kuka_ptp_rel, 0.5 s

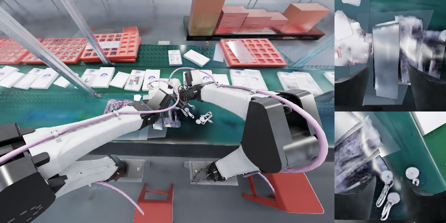R joints 18 103 64 -20 -23 -35, 373 -61 58, 33 51 -79, 86 -52 2, 46. L joints -39 86 49 -22 -26 -38, 291 64 77, 64 5 -77, 10 -99 2, 71. Camera 53 -1 571, 45 1 -90, 3 -100 0

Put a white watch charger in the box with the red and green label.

R: PTP_REL {A1 0.12, A2 1.62, A3 -1.54, A4 2.97, A5 0.13, A6 -0.01}
R: GRIP(44.7)
L: PTP_REL {A1 -0.17, A2 1.67, A3 -1.69, A4 2.92, A5 -0.41, A6 -0.41}
L: GRIP(72.3)
